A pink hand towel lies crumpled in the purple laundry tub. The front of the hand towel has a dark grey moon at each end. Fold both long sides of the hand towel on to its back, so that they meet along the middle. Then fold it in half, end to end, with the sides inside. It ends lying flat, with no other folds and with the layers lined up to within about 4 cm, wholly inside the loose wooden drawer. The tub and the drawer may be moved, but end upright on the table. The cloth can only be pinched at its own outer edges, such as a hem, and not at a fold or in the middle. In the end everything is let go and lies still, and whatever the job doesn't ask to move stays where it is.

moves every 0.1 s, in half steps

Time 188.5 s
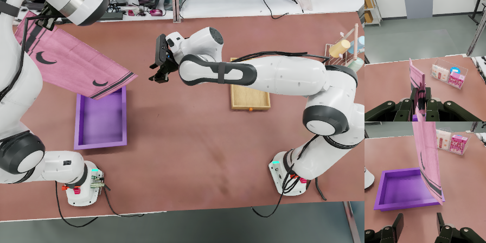C571 R462727385426567502502500600055e603655320 L387648387420559506508500600013e383643293

hold
hold
hold
hold
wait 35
R476514514501494503500
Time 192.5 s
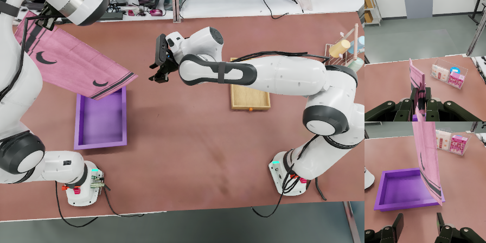C571 R462727385426567501502500600055e602656321 L387647387420559506508500600013e383643293

R455530528501486503500
R441538536501482503500
R428548547500480504500
R421550552500480504500
R425546550501480503500
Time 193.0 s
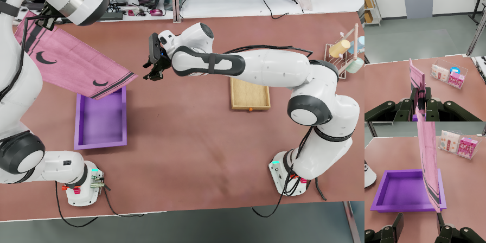C571 R454733390425566494492500600055e596662330 L387647387420559506508500600013e383643293

R422546546503478504500
R420548545505478503500
R423546540506478501500
R426546528504486500500
R426548514505492498500
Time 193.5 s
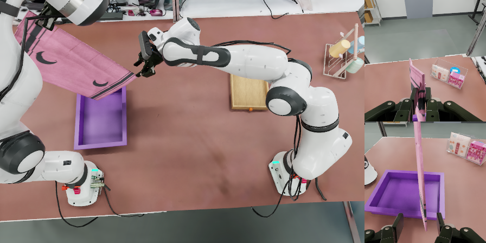C571 R442741397424563483479501598055e587677342 L387647387420559506508500600013e383643293

R428548502505496498500
R431550492506498497500
R450536495505500496500
R468522501506502494500
R485510507506504494460
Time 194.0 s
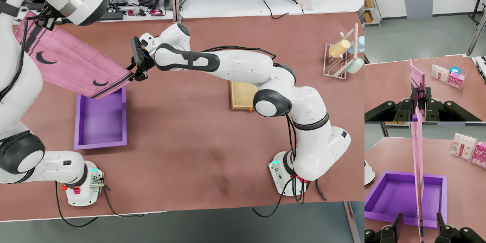C571 R432749396424562481476500597055e579688344 L387647387420559506508500600013e383643293

R493504508504504493460
R497504505504504493460
R499506502505504491463
R498508499504502493479
R497506496503502495487
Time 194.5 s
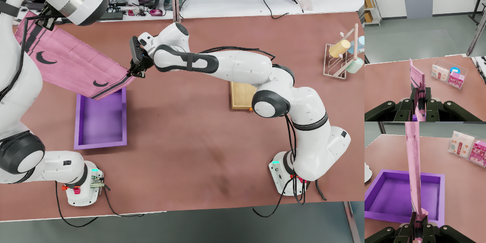C571 R432748397425564483477499597013e578689344 L387647387420559506508500600013e383643293

R498504499501502498487
R501502503501502498487
R502502505
R500500504
hold
